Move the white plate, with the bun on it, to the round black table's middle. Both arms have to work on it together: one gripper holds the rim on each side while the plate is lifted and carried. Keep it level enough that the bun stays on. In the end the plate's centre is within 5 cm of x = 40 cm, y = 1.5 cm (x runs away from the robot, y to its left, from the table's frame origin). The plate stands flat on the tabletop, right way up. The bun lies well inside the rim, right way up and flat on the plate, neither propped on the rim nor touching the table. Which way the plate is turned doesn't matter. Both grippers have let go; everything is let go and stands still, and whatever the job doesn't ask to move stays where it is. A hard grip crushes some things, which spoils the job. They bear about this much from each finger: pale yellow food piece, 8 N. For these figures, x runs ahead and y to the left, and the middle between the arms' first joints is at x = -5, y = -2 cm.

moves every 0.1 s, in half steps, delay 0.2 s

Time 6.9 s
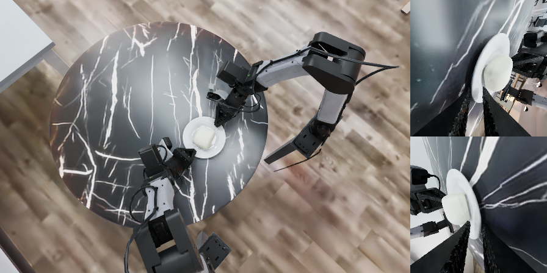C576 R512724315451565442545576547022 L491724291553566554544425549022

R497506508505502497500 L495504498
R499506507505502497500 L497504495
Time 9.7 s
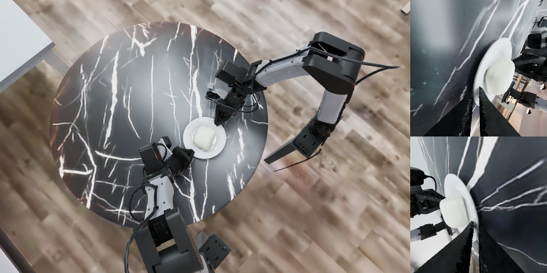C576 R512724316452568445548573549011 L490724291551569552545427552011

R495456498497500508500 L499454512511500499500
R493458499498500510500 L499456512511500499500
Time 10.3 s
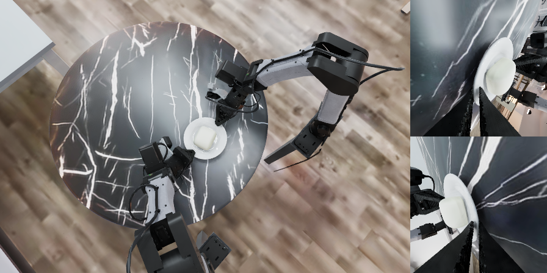C576 R512722316453570446549571550010 L490722290550570551546429553011

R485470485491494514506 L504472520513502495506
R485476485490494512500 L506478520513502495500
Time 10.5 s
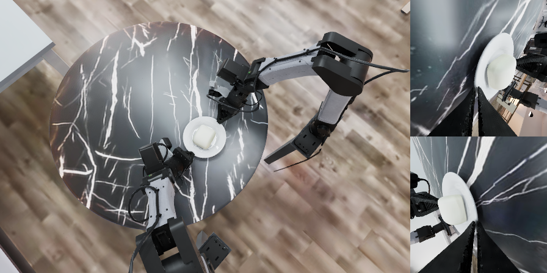C576 R514722318454572449552569551007 L490721289548572550547431555007

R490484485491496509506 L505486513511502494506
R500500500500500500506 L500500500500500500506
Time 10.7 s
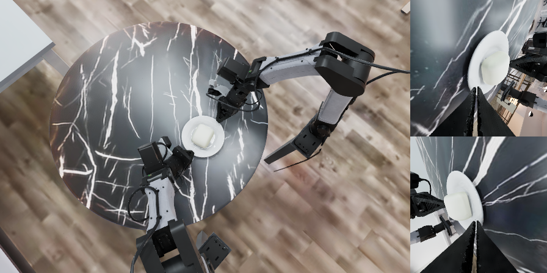C576 R513720318452571449550570551004 L490719290549571551546429554005

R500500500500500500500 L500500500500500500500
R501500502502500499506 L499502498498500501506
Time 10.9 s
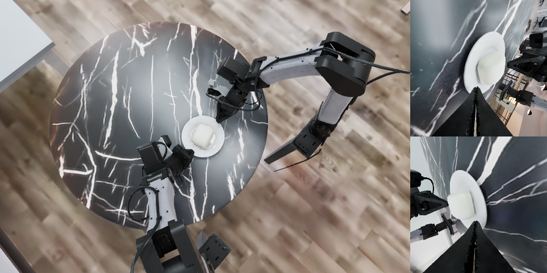C576 R512719317452570447549572550001 L490718291550569552546427551001

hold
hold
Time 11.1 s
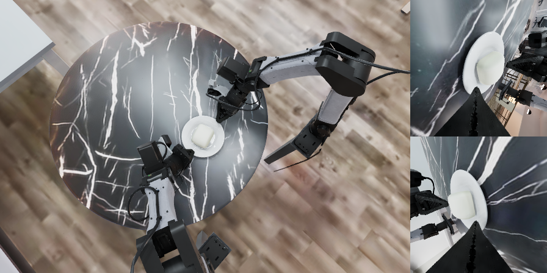C576 R512719317452570447549572550000 L490718291550569552546427551000

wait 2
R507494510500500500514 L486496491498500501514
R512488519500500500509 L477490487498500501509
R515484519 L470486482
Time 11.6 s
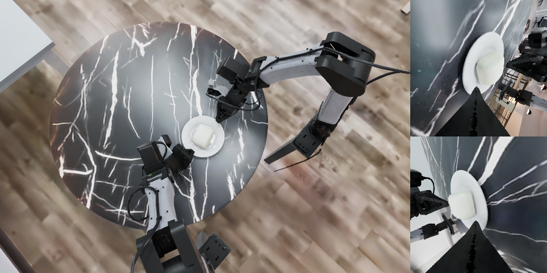C576 R512719317452570447549572550003 L490718291550569552546427551003

R515486519 L475488479
R516490514497496499516 L482492478499502498516
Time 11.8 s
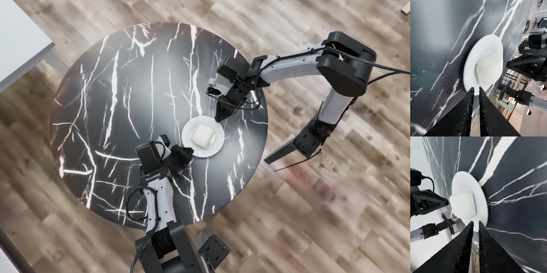C576 R512718318451570447548572550010 L488717291550569553545427552010

R515492508496496500516 L487496480499504498517
R515492508496496500509 L486498482499504498509
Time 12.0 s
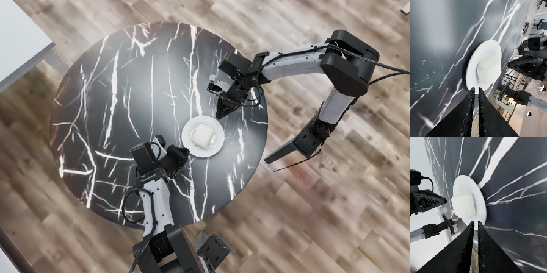C576 R513716320451570448548572550013 L486715290549569554545427552013

R515494508496496500500 L485496485
R514492509496496502500 L485496485
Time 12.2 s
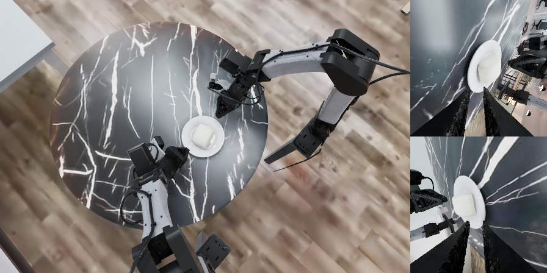C576 R513716322451570448548572550024 L485715290549568554545427552025

R513492507 L489500483
R510496502 L493502483
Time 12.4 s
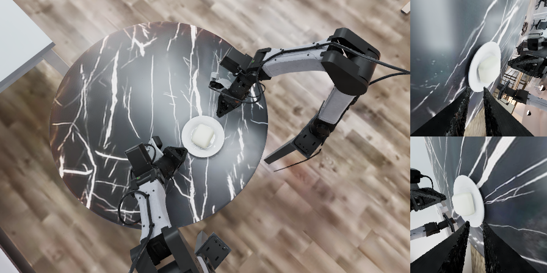C576 R514715323451569447548572550025 L483714289549568554545427551025

R508496498 L499504485
R505498497 L501504488
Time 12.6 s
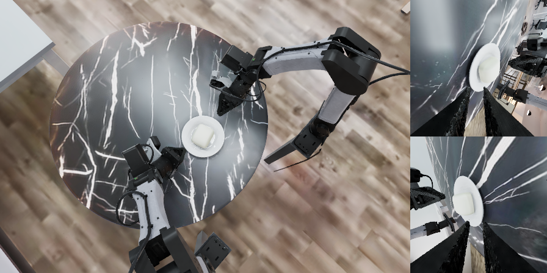C576 R515715323451569447547572550025 L482714289549568554545427551025

R506498499 L500504491
R504498500 L500504491
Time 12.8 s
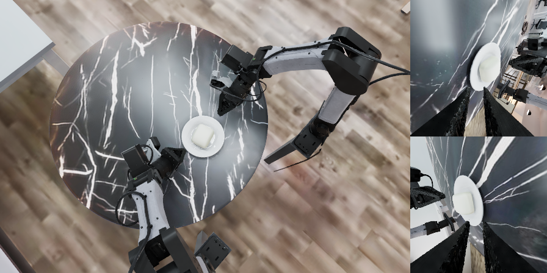C576 R515715323451569447547573550025 L482714289549568554545427551025

R504498500 L500504491
L500506491
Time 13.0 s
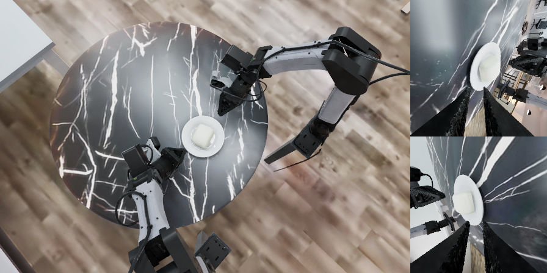C576 R515715323451569446547573550025 L482714289550568554546427551025

L501506493
L500504496
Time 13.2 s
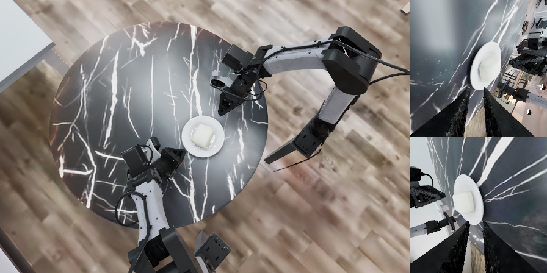C576 R515715323451568446546573550025 L482714288550568553546427551025

L501504497
L501504497
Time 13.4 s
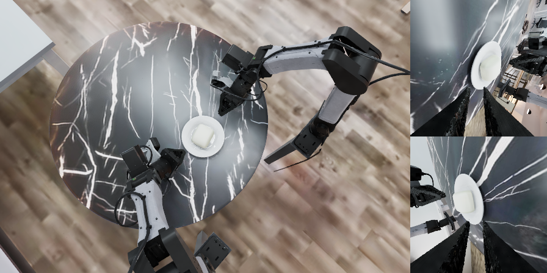C576 R516714323451568445546573550025 L482714288550568553546427551025

hold
hold
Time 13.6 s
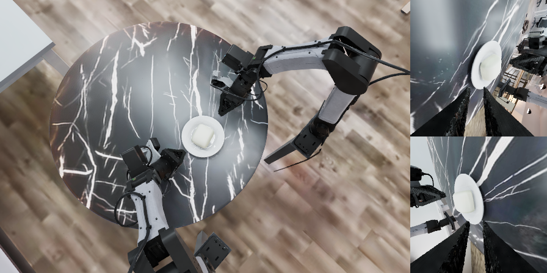C576 R516714323451568445546573550025 L482714288550568553546427551025

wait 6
R499526498498500501500 L506528499
R499548498 L510550497
R501550497 L510552497
R503568494 L514560497
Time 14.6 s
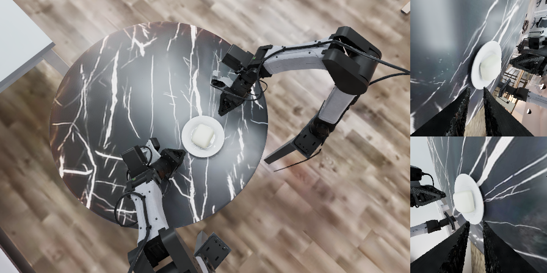C576 R515714323451568445546573550025 L482714288550568553546427550025

R505572493495500496500 L513552502
R505564493 L511544503
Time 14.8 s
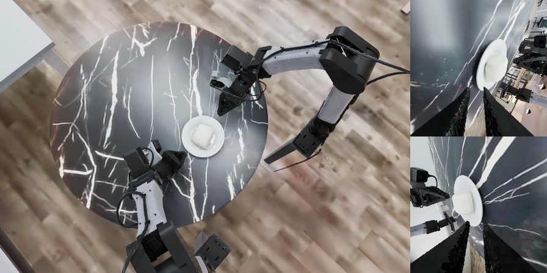C576 R515717323450568445545574550025 L483719286551568552545427551025

R499550485 L515532510
R493538479 L518522518
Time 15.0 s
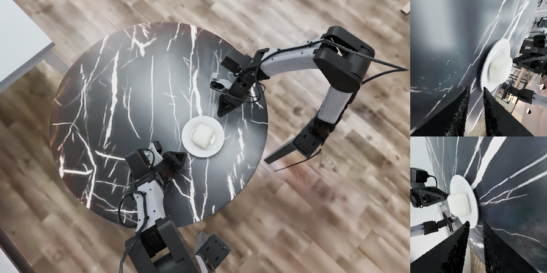C576 R515720323451568445546574550025 L483722286551568553545427551025

R493534479 L519516519
R496534475495502494500 L522516516
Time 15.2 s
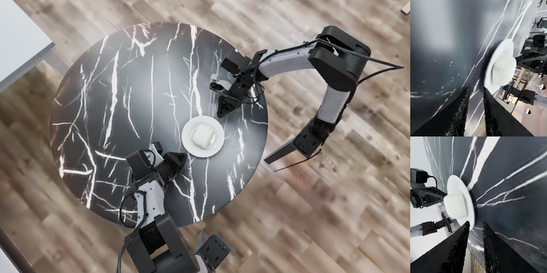C576 R514721324450567446544574550025 L483723287550568554545426550025

R498534474494502492500 L519516515
R498534474495504491500 L517514516
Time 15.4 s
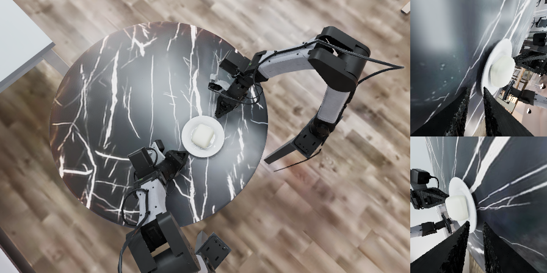C576 R513721323449567446543574551025 L484723288551567554545426550025

R498534474495502491500 L517514516
R498534474495504491500 L516514517
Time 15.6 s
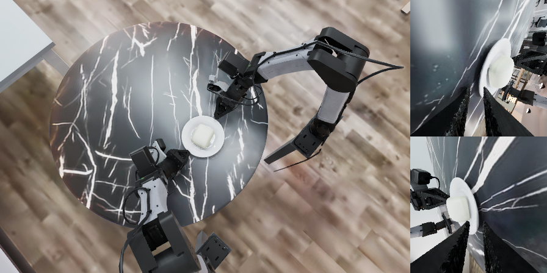C576 R511721322449566445543575551025 L486723290551567554545426550025

R503534480495504491500 L510514515
R506536486497504490500 L505514513
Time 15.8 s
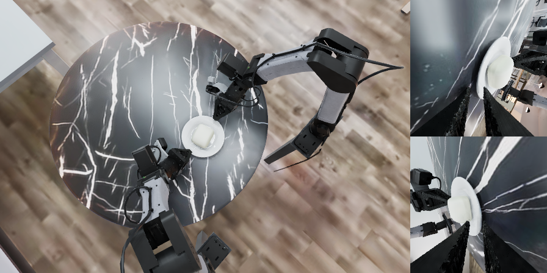C576 R511721320449566445543575550025 L487723290552567553545426550025

R509536491497504490500 L501514511
R511538490497504490500 L500514509
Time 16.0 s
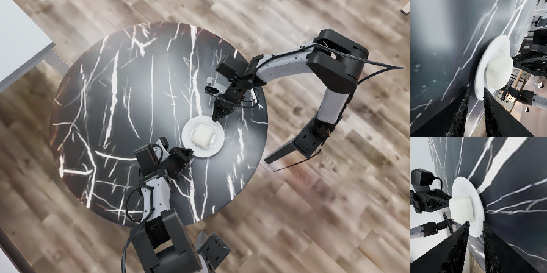C576 R510720320449566445543575550025 L488723290552567553544426550025

R511538490497502490500 L500512509
R511538490497502490500 L500512509
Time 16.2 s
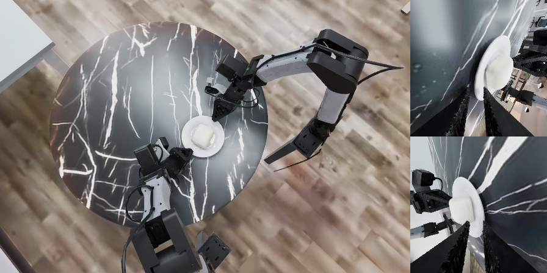C576 R510720320449566445543575550025 L488723291552567553544426550025

R511532490498502492500 L501512506
R506518495 L500510504
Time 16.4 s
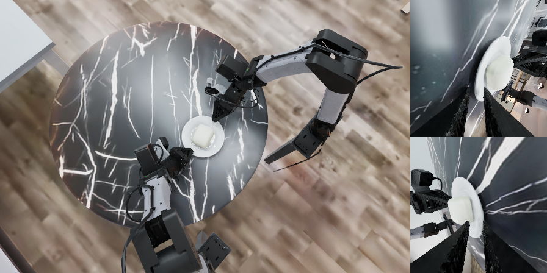C576 R510722319449566444544575549025 L488723291552567553544426550025

R501508502 L500510500
R503508501 L498510496
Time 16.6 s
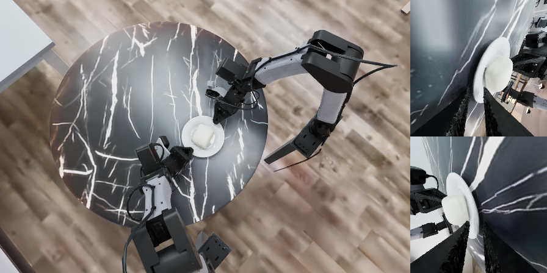C576 R511724318450566444545575548025 L488723292551567554545426550025

R505508502 L497510495
R505508502 L499510494
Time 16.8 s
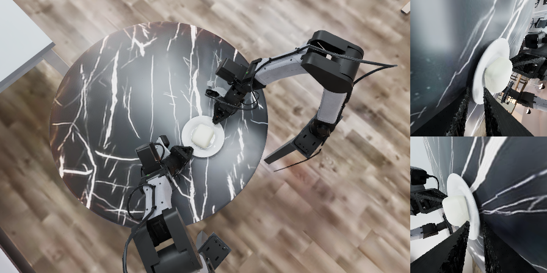C576 R511724318450566444545575548025 L488723292551567554545426550025

R505508502 L499510494
R505508502 L500510496
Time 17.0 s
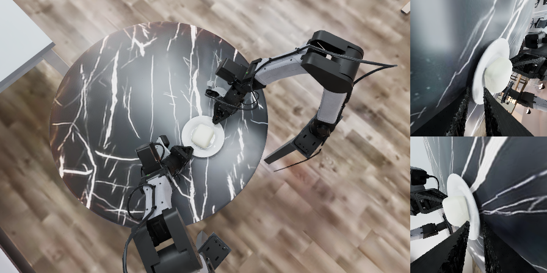C576 R511724318450566444545575548025 L488723293551567554545426549025

R505508502 L499510494
R504506500 L500508496
R504506500 L501508493
R504506500 L501508493
R504510498500500496495 L503512496497500499495
R501514497500500496495 L504516498497500499495
R501514497501500497492 L503516496497500499492
R501514497501500497492 L503516494496500500492
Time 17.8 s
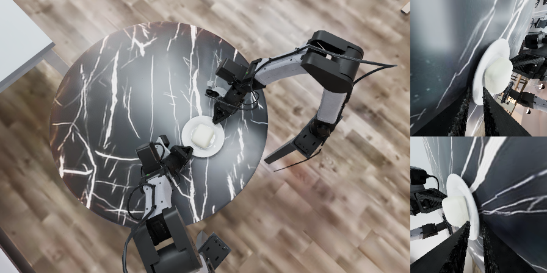C576 R511724318450566444545575548022 L488724293551567555545425549021

R503510496500500496492 L504512491496500500493
R503504496498500496494 L504506491496500500495
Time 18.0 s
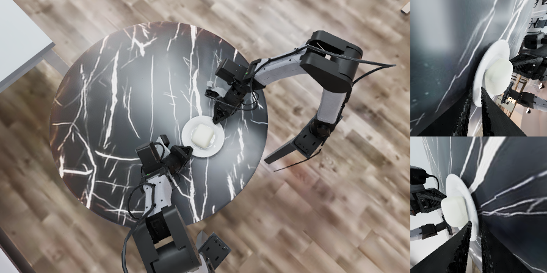C576 R510725318450566444545575548016 L488724293551566555545425549016

R504506495500500496495 L504506491496500500495
R505506497500500496495 L504506491496500500495
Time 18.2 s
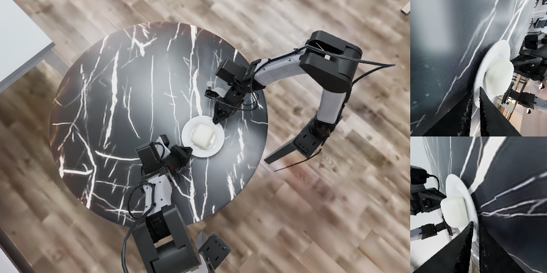C576 R510725318449566444545575548010 L488724293551566555545425549012

R505506497500500496495 L504506491496500500495
R505506497500500496495 L504506491496500500506
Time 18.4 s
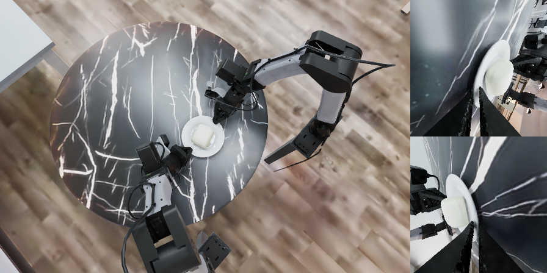C576 R510725318449566444545575548010 L488724293551566555545425549012

R505506497500500496506 L504506491
R505506497 L504506491
